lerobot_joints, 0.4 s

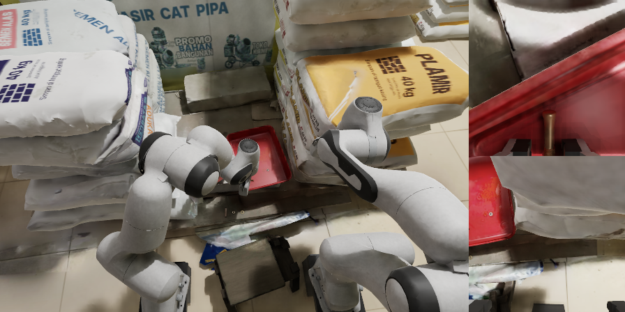R joints 1 -39 -1 -158 0 120 44, 332 -319 423, 1 2 -100, 2 -100 -2, 78. L joints -34 35 -5 -127 8 161 -75, 408 -24 117, -1 0 -100, 96 -28 -1, 21. Camera -152 43 1302, 50 -1 -87, -5 -100 -2
{"right_j1.pos": 0.5, "right_j2.pos": -38.5, "right_j3.pos": -0.9, "right_j4.pos": -158.4, "right_j5.pos": 0.4, "right_j6.pos": 120.4, "right_j7.pos": 43.9, "right_grip.pos": 99, "left_j1.pos": -33.8, "left_j2.pos": 35.0, "left_j3.pos": -5.3, "left_j4.pos": -126.9, "left_j5.pos": 8.3, "left_j6.pos": 161.4, "left_j7.pos": -74.8, "left_grip.pos": 27}

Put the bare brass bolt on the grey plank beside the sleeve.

{"right_j1.pos": 0.5, "right_j2.pos": -38.5, "right_j3.pos": -0.9, "right_j4.pos": -158.4, "right_j5.pos": 0.4, "right_j6.pos": 120.4, "right_j7.pos": 43.9, "right_grip.pos": 99, "left_j1.pos": -34.0, "left_j2.pos": 35.3, "left_j3.pos": -5.2, "left_j4.pos": -126.3, "left_j5.pos": 8.9, "left_j6.pos": 160.8, "left_j7.pos": -75.0, "left_grip.pos": 8}
